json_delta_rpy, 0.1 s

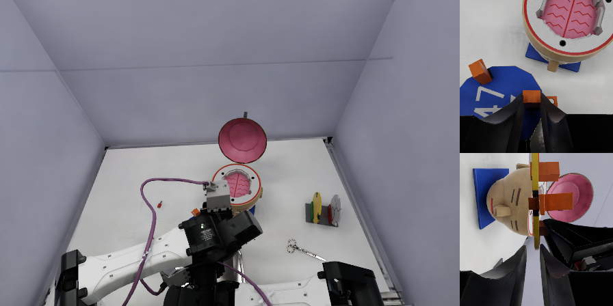R 195 -2 204, 94 15 -30, 30 6 95, 16. L 259 -17 220, 83 6 -56, 9 -100 1, 20. Camera -46 -53 878, 65 -1 -76, -4 -100 -2

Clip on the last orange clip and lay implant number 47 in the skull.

{"right": {"position": {"x": -12.3, "y": -2.3, "z": 5.3}, "rotation": {"roll": 0.2, "pitch": 0.0, "yaw": 0.0}}, "left": {"position": {"x": 2.4, "y": -8.0, "z": 5.7}, "rotation": {"roll": -0.6, "pitch": -0.2, "yaw": -5.0}, "grip": 0.00}}
